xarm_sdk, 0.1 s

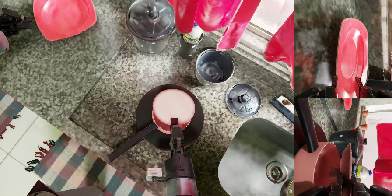R 462 96 355, 78 55 -31, 25 18 95, 14. L 511 759 255, 74 -47 -49, 41 -27 87, 30. Camera 296 83 1108, 24 16 -96, 55 -84 0
right.set_servo_cartesian([462.4, 96.1, 355.3, 108.1, 0.3, 125.3])
right.set_gripper_position(137)
left.set_servo_cartesian([510.9, 759.1, 254.8, 119.2, -0.3, 57.4])
left.set_gripper_position(289)

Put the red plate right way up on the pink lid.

right.set_servo_cartesian([462.4, 96.2, 355.2, 108.0, 0.4, 125.3])
right.set_gripper_position(0)
left.set_servo_cartesian([511.5, 782.7, 239.8, 119.8, 0.1, 57.3])
